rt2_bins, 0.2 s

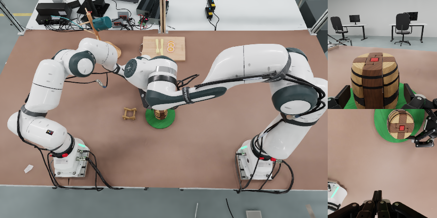R 184 -68 303, 15 -48 -87, 95 31 0, 4. L 244 19 70, -93 -29 -24, -30 96 0, 90. Camera -281 -27 1123, 44 2 -90, 2 -100 -1

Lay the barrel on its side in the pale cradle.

0 128 128 128 128 128 128 243 128 128 128 128 128 128 0
